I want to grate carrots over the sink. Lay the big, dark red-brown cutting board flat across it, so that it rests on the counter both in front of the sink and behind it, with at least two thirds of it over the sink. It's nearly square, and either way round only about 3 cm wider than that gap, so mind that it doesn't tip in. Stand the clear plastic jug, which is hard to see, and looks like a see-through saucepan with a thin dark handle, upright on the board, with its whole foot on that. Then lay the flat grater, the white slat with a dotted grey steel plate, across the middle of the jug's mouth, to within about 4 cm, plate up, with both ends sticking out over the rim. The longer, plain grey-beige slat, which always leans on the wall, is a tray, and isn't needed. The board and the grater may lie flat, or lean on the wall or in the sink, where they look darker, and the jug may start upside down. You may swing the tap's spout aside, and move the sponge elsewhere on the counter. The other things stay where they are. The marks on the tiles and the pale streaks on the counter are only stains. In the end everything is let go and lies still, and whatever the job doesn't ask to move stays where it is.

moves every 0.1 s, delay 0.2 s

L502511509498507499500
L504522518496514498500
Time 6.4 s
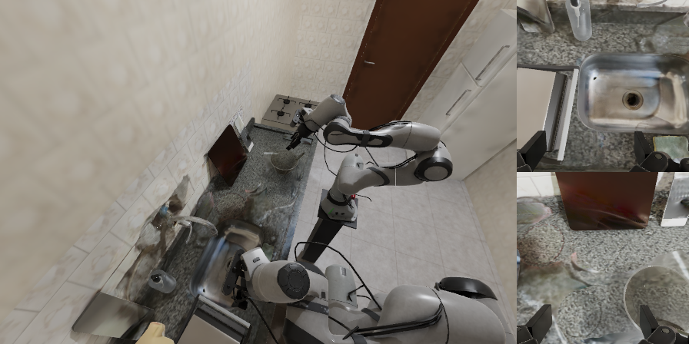C551 R545692456453587515534502594089e683650393 L488699285459590515530498595088e633649254

L506531526494521497500
L505536531493524497500
L504538533493526497500
L503539532492526496500
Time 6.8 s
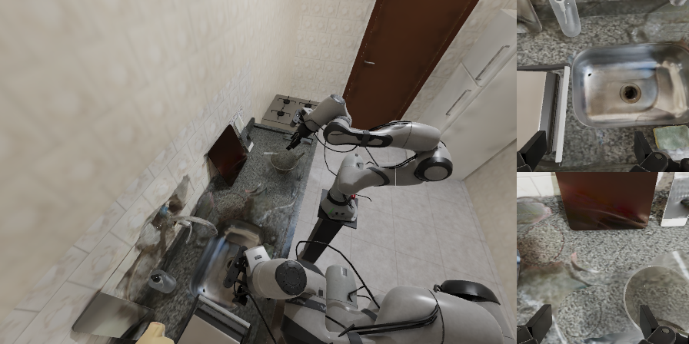C551 R545692456453587515534502594089e683650393 L489705289462591517542501591088e632648251

L503539531492526496500
L502539531492526496500
L502539531492527496500
L502539531492527496500
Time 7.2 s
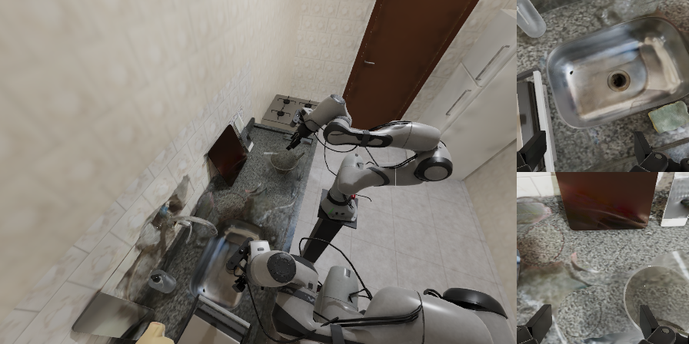C551 R545692456453587515534502594089e683650393 L492716299470593519563505577088e625643246

L502539530491527496500
L502540530491526496500
L505540530491526496500
L507541529492525496500
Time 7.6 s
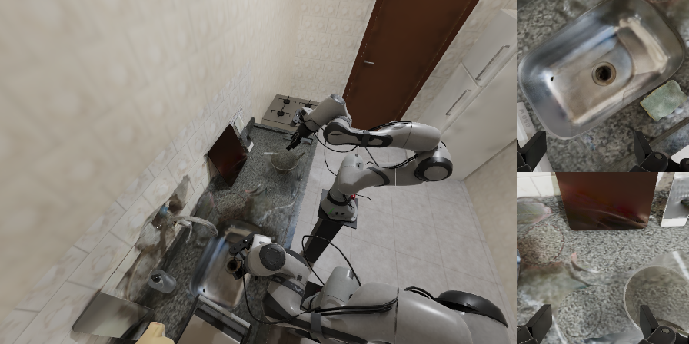C551 R545692456453587515534502594089e683650393 L494726307476595519579508561088e615637244

L505531522494519497500
L508531520494518497500
L511532520494519497500
L511529518494517497500
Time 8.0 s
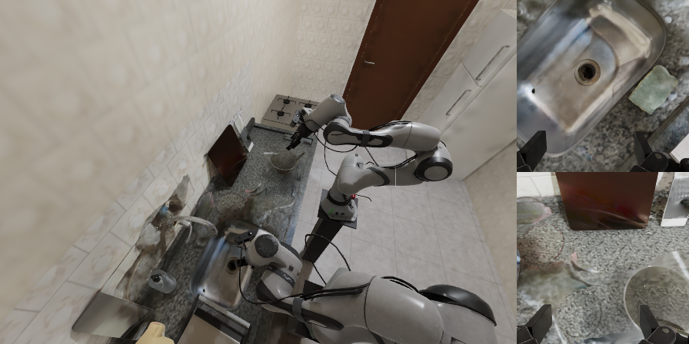C551 R545692456453587515534502594089e683650393 L497738316484597516592508538088e602630246

L514533520494518497500
L516535521494519497500
L514532519494518498500
L516534520494518498500
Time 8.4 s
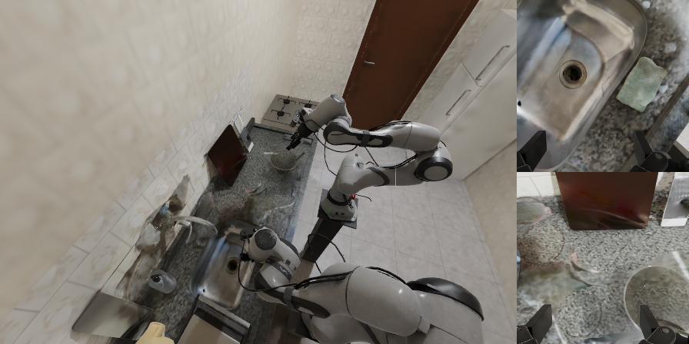C551 R545692456453587515534502594089e683650393 L501745320489598514597507525088e594626249

L517536521493520498500
L515533519494518498500
L516535520493518498500
L515534520493518498500
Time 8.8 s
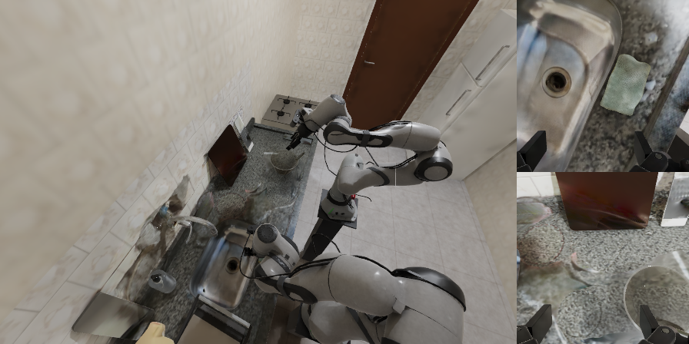C551 R545692456453587515534502594089e683650393 L506754326493599511600506507088e586623254

L514532521494517498500
L508523516495513498500
L505520515496511498500
L503517514496510498500
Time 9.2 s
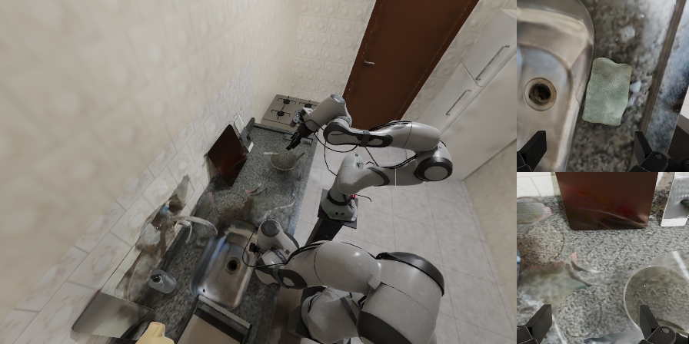C551 R545692456453587515534502594089e683650393 L513764331497600506599504489088e577621263

L504516514497510499500
L505515514497509499500
L504513513497508499500
L503512512498507499500
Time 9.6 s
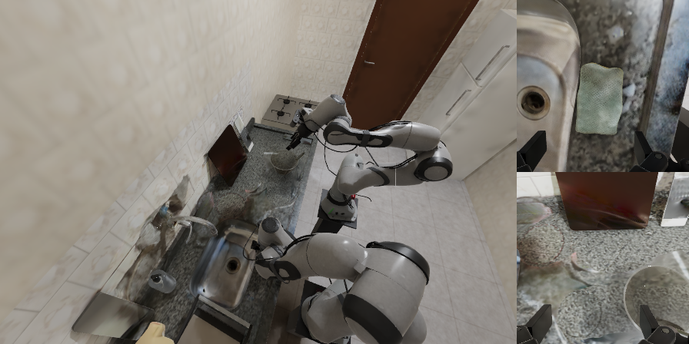C551 R545692456453587515534502594089e683650393 L515768334498600503598502480088e572621269

L502511511498506499500
L502510511498506499500
L503510511498506498500
L502508510498505499500
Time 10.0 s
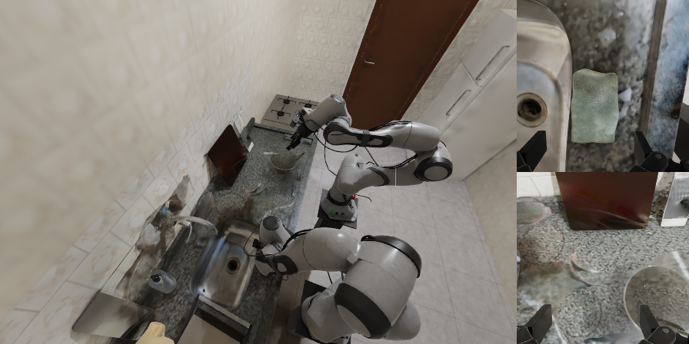C551 R545692456453587515534502594089e683650393 L516771335499600501597502475088e569621273

L501506509499503499500
L500504507
L499503506
L499503506
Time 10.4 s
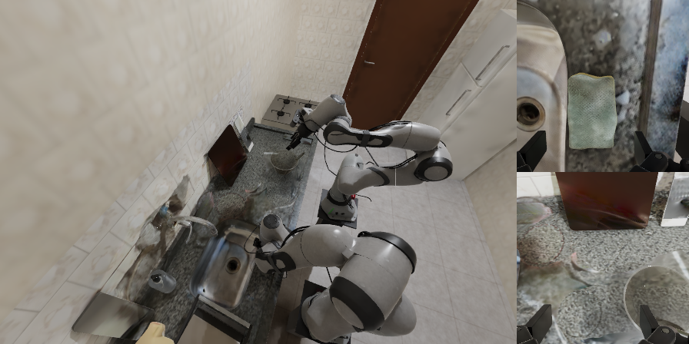C551 R545692456453587515534502594089e683650393 L517773336499600500596501472088e568621275

L499502506
L500502506
L500502504
L500502502
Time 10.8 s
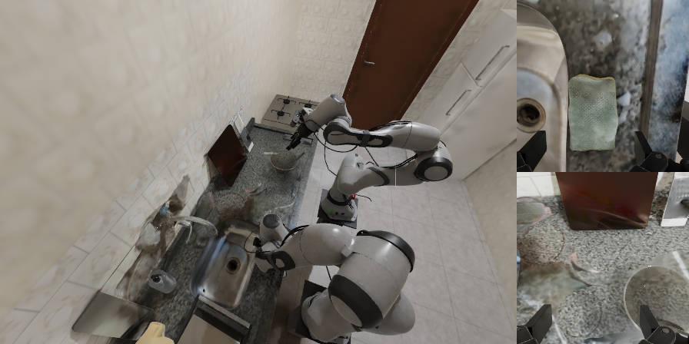C551 R545692456453587515534502594089e683650393 L517773337499600500596501472088e567621276

hold
hold
hold
hold
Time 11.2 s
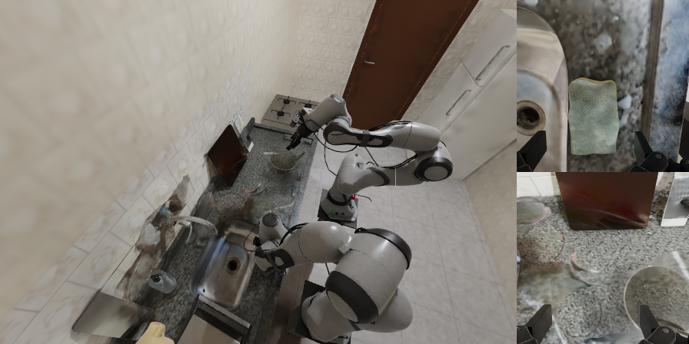C551 R545692456453587515534502594089e683650393 L517774338500600500596500471088e566621278

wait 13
L500510500
L500519500
L500523499
L500527499
L499527499
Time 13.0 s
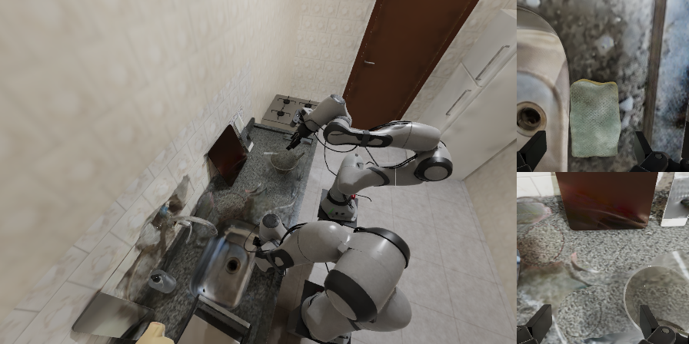C551 R545692456453587515534502594089e683650393 L516775338499600501596501471088e566622279

L499525500
L499522501
L499519502
L499517503
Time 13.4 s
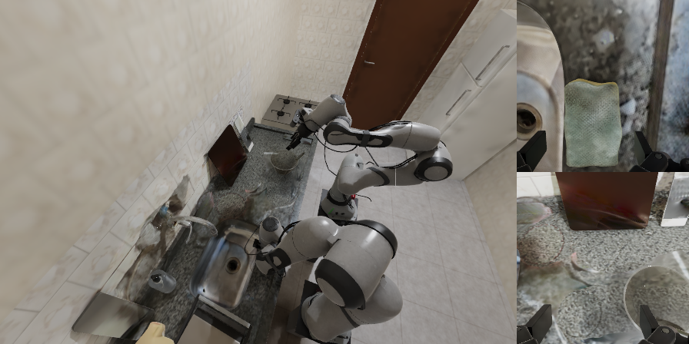C551 R545692456453587515534502594089e683650393 L516781338499600501596501472088e562623284

L499516504
L499516504
L499515504
L499513504499501499460
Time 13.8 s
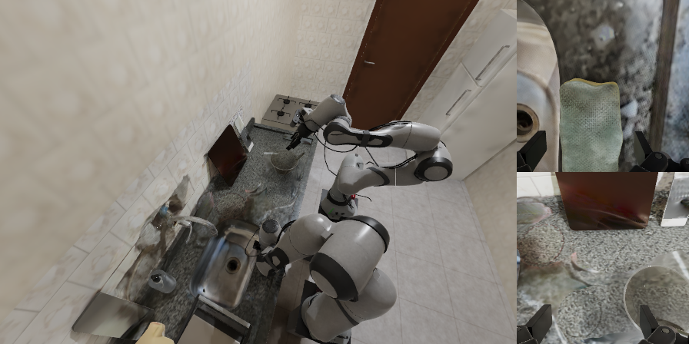C551 R545692456453587515534502594089e683650393 L516784337500600501596501472088e560624288

L499510504499501499460
L499508504499501500460
L498506504499501500460
L498506503499501500460
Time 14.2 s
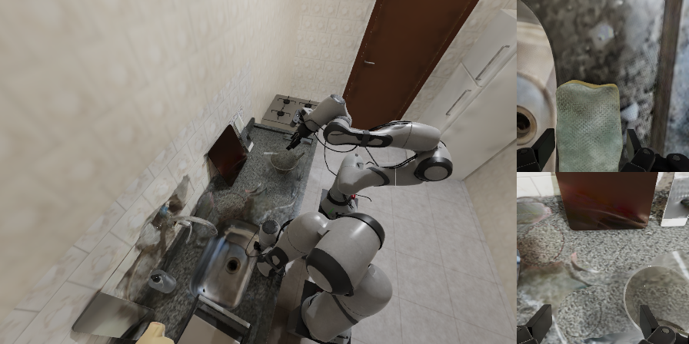C551 R545692456453587515534502594089e683650393 L517786337500600501596500471069e558625290

L499506503499501500460
L499506503499501500460
L499505503499501500460
L499504502499501500460
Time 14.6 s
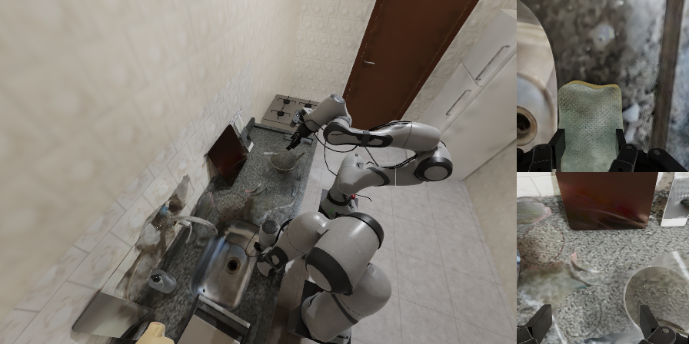C551 R545692456453587515534502594089e683650393 L517786338500600501596500471052e558625291

L499504502
L499503502
L499503502
L499503502
L499503502
L499503502
L499504502
L499504502
L499504502
L499503502
L499503502
L499503502
L501493510
L502482519
L505479532
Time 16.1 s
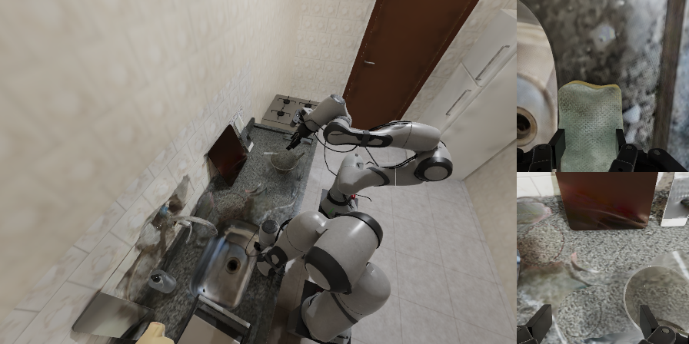C551 R545692456453587515534502594089e683650393 L516786338500600501596500471052e558625291

L508478542
L509481537
L510486537
L509491537498497499490
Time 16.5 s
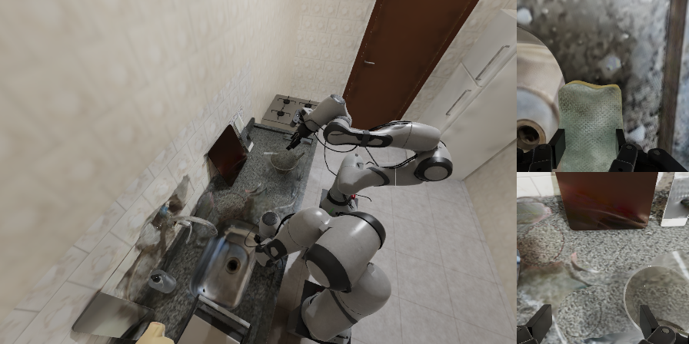C551 R545692456453587515534502594089e683650393 L516783346500600501595501469052e559625292

L508495541498497499490
L506498530498497499490
L505500532498497499490
L506501535497497499490
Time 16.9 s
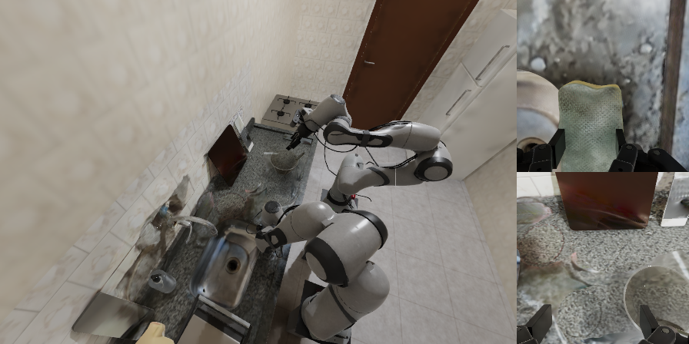C551 R545692456453587515534502594089e683650393 L519780360500600502595501468052e560626295

L506500541497497500490
L505499532497497500490
L505500534498497500490
L504499535497497500490
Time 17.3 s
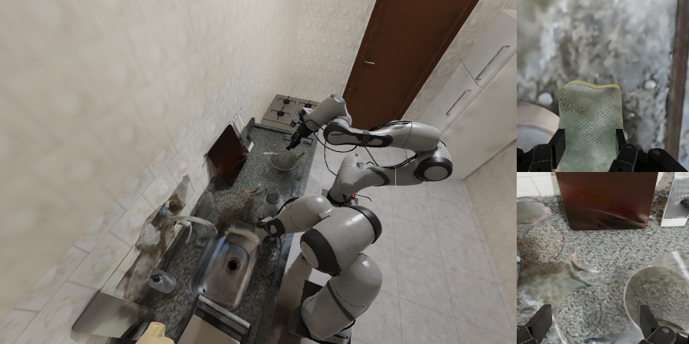C551 R545692456453587515534502594089e683650393 L521780369500600502595501468052e559628300

L504498541497497500490
L502498531497498500490
L502501530498498500490
L500503527498498501490
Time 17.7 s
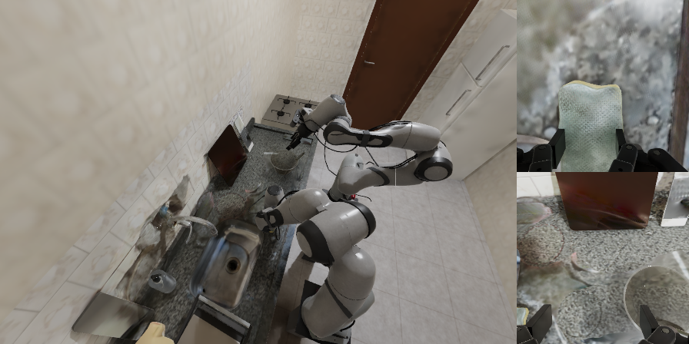C551 R545692456453587515534502594089e683650393 L523780382501600502595500469052e557631306

L500504526497497501490
L500503521497497501490
L500504517497497501490
L498505512497498501490
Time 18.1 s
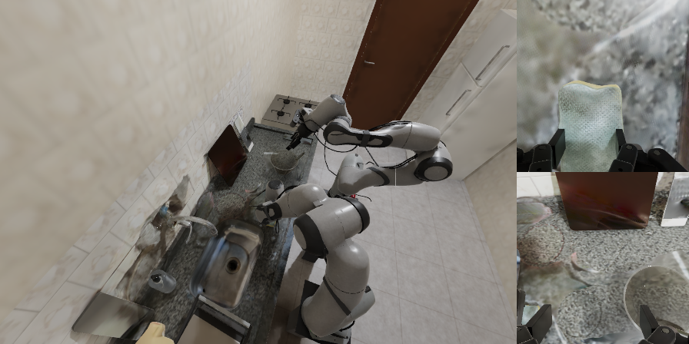C551 R545692456453587515534502594089e683650393 L524781390501600502595500468052e556634311

L497506509498498501490
L497505507498498501490
L497503506498497501490
L497502505498497501490
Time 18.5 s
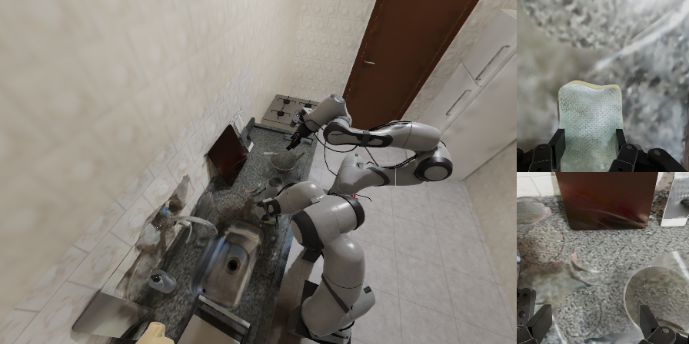C551 R545692456453587515534502594089e683650393 L525785395501600502595500468052e555637316

L497503504498497501490
L497504503
L497503502
L498502502
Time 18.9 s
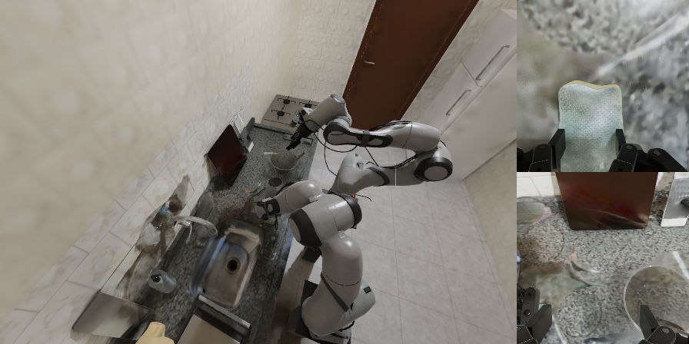C551 R545692456453587515534502594089e683650393 L525786396501600501595499469052e555638317

L498501502
L498502502
L498502502
L498502502
L498502502
L498502501
L498502501
R491507510502497498500 L498502501499498501528
R482514520505495497500 L498502501499498501528
R474520529507492495500 L498501501499499501528
